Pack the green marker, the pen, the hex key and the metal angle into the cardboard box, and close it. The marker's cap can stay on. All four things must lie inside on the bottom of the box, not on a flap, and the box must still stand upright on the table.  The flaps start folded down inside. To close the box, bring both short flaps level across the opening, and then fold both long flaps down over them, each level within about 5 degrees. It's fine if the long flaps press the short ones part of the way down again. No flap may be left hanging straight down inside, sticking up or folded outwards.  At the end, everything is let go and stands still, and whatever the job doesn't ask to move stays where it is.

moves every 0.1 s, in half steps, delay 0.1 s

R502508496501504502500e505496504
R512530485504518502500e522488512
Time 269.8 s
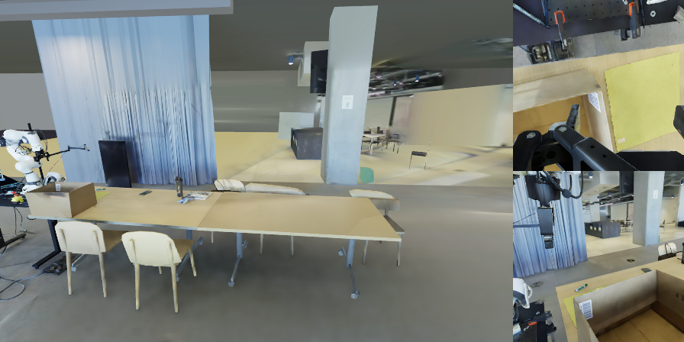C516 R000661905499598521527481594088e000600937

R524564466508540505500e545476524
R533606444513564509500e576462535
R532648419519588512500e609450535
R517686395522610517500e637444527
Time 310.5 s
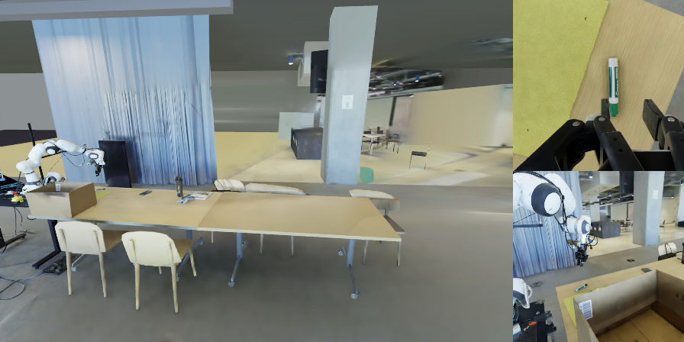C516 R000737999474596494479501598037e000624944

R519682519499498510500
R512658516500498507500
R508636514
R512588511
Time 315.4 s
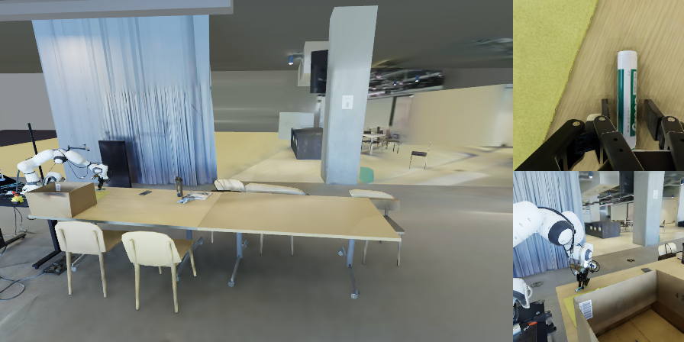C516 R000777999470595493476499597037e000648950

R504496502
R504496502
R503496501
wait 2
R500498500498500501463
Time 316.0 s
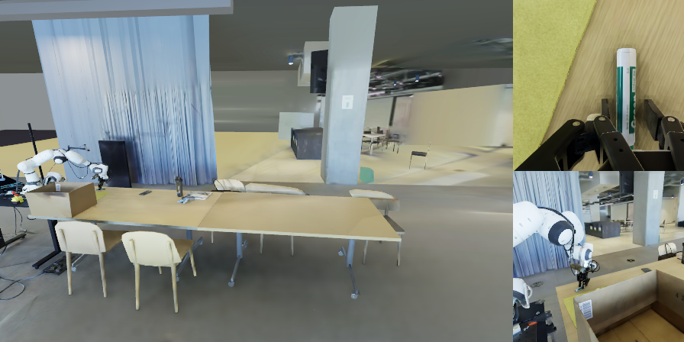C516 R000777999470595493476499597037e000648950

R499498498498500501463
R499500498498500501464
R498500497498500501475
R498500497498500501482
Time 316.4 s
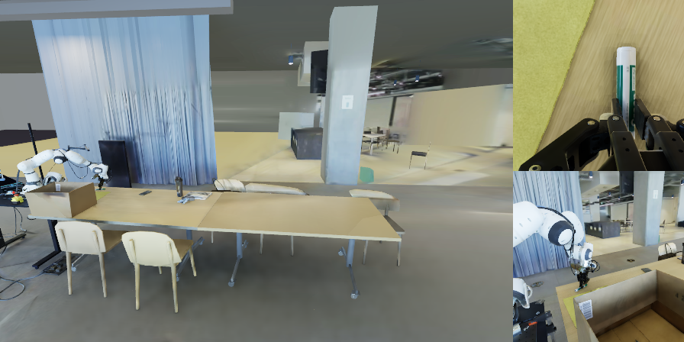C516 R000777999470595493476499597017e000648950

R498500497498500501483
R498500497498500501483
hold
hold
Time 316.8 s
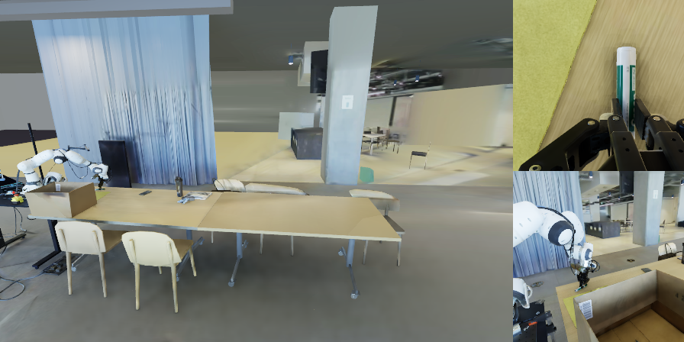C516 R000777999470595493476500597017e000648950

hold
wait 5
R508474502
R517448504
R523406507
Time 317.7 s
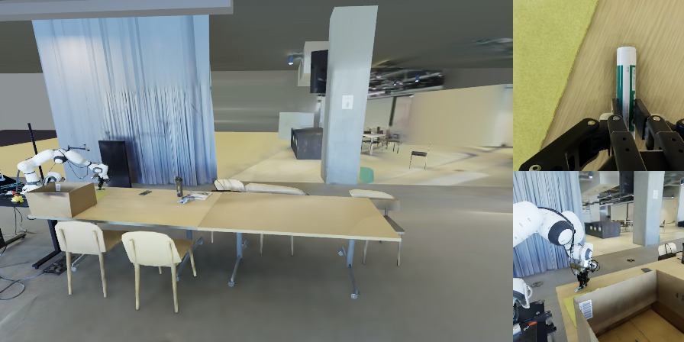C516 R000776999470595492476501597017e000647951

R523370507
R516330507
R508306505
R502294499
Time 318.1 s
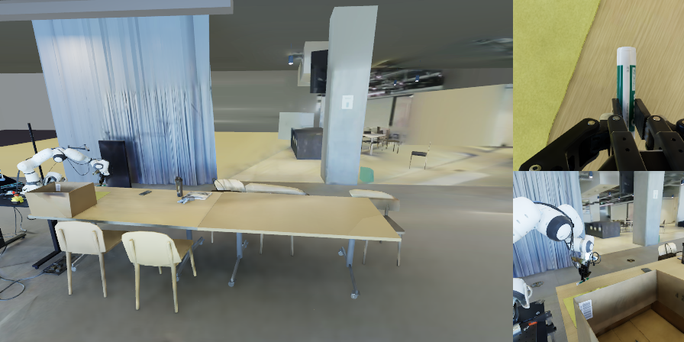C516 R000757999471595491477502597017e000640951

R499294494505500504490
R496298490505500504490
R496302490505500504490
R495306489505500504490
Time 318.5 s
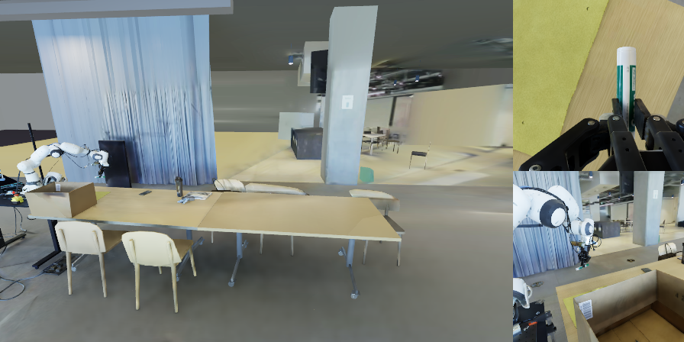C516 R000727999471595491477503597017e000628949

R494308487507500503490
R490316466507502503490
R486322443507504503490
R476352402507506503490
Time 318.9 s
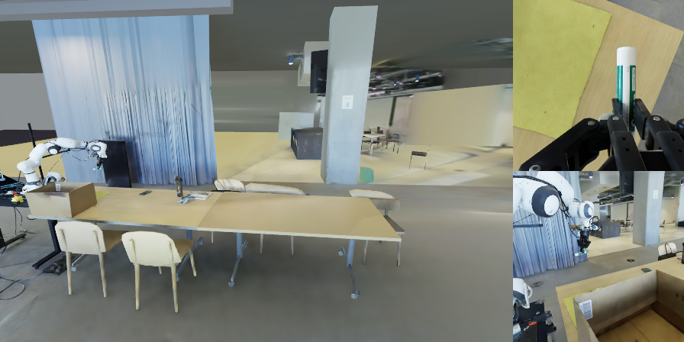C516 R000700999471595491478503597017e000619947

R468378369507506503490
R454422340505508504490
R440458321503510505490
R427486312502510503490
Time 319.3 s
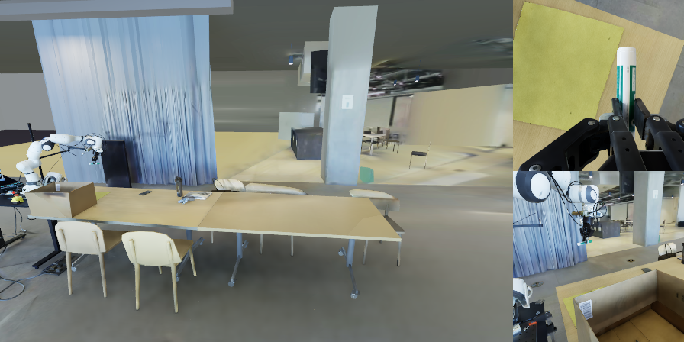C516 R000683993470595494482500598017e000608939

R422504311501510502490
R423512312501510497490
R423514312500512496490
R423514312501512494490
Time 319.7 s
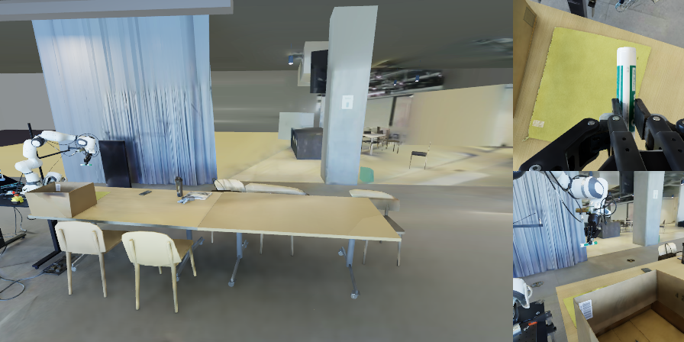C516 R000682965467594496487500599017e000598931

R424512314501512494490
R426512318503512493490
R430512320503512493490
R432512323502512492490
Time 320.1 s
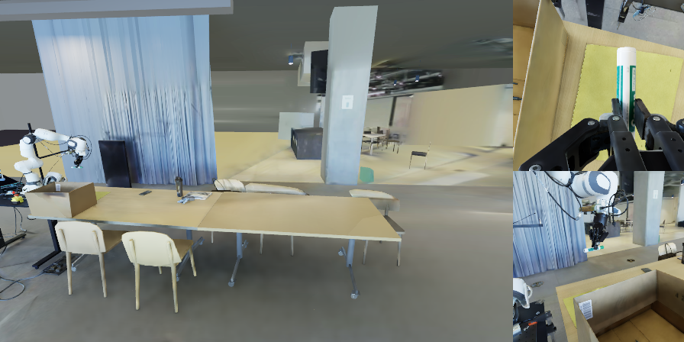C516 R000681936466594497493500600017e000592929

R434514327502512492490
R435514328503512493490
R438514329503510493490
R441522327501510494490
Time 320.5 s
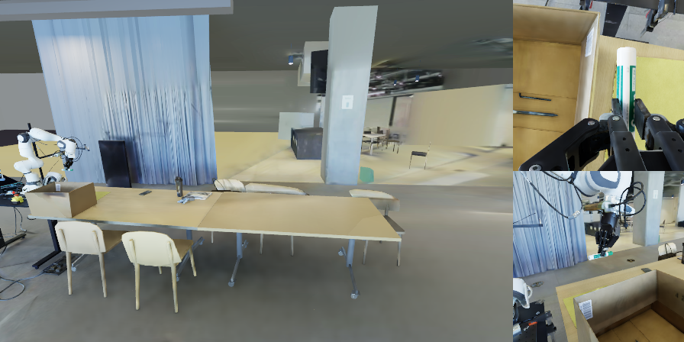C516 R000681909466594500499499600017e000590927

R445530325499510494490
R446554331497508495490
R450576338497508495490
R458614361498506497490
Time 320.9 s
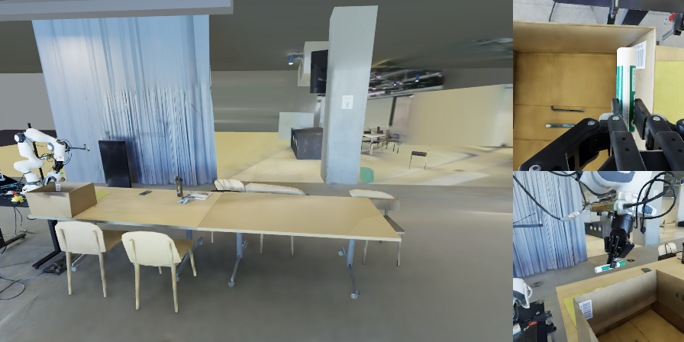C516 R000685883468595502506499600017e000590923

R465646380
R475676414499502498490
R482692441
R488700470
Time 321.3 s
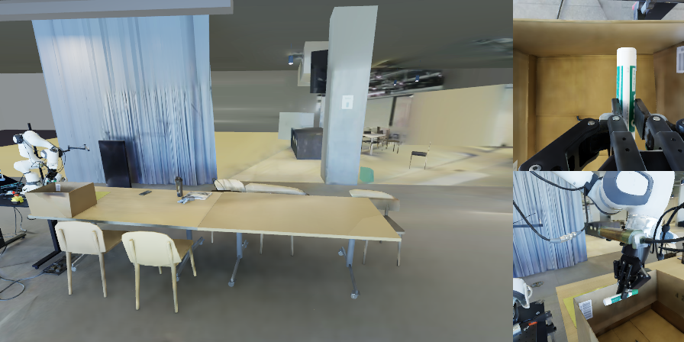C516 R000706867468595503508500600017e000593915

R492702486
R492700495
R494698499
R494698499
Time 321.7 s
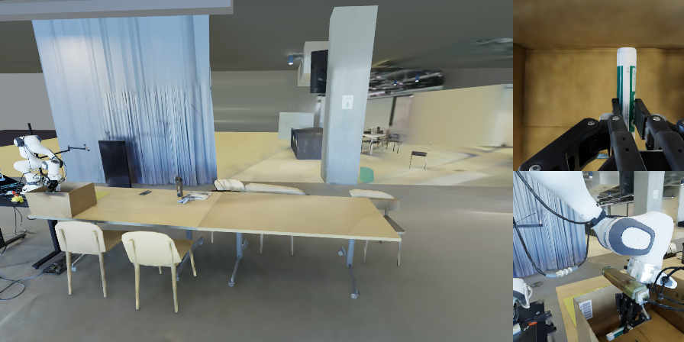C516 R000735865467595503507499600017e000600905

R496698500
R497678502
R500658504
R506624501
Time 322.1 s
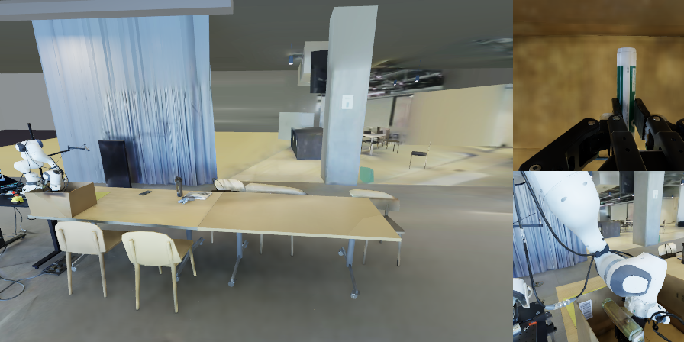C516 R000761866467594503507499600017e000611896

R511596498
R512558497498504497490
R512532497497504495490
R511512498497504495490
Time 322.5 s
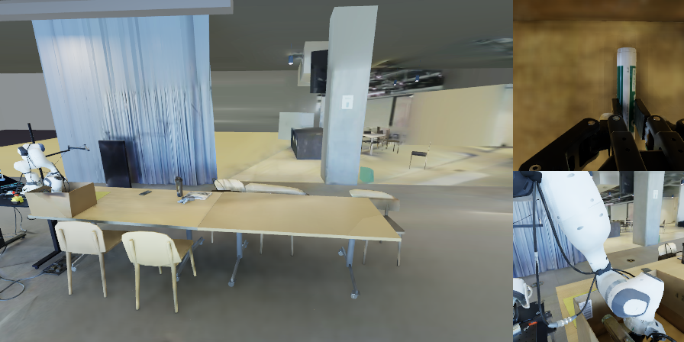C516 R000773866467594504507499600017e000618892

R509504499497502495490
R506502501
R502504503
R500504504
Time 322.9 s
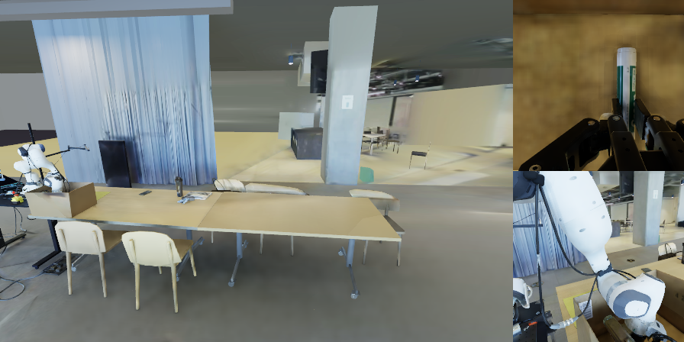C516 R000773865468595503507500600017e000619892

R498504504
R494504506
R494502506
R493500504
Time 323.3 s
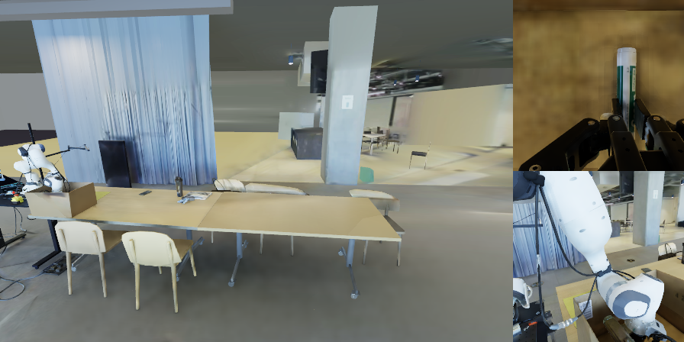C516 R000773865469595502508500600017e000619892

R497498502
hold
hold
hold
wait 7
